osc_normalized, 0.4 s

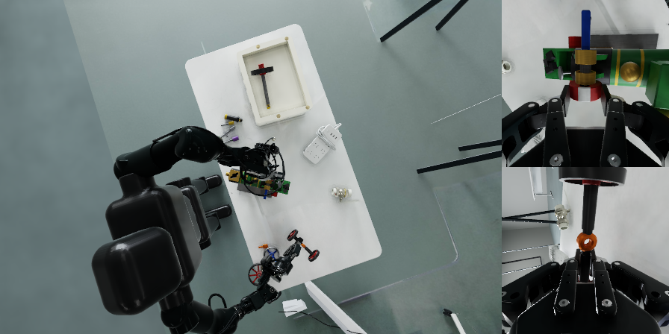R 454 -256 64, 78 48 -41, -35 -21 -91, 16. L 407 67 212, 14 -24 -96, -83 50 -25, 42. Camera 334 84 1414, 1 4 -100, 95 -32 0

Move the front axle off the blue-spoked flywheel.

[0.007, 0.004, -0.065, 0.000, 0.000, 0.000, 1.00, 0.000, 0.000, 0.000, 0.000, 0.000, 0.000, 1.00]
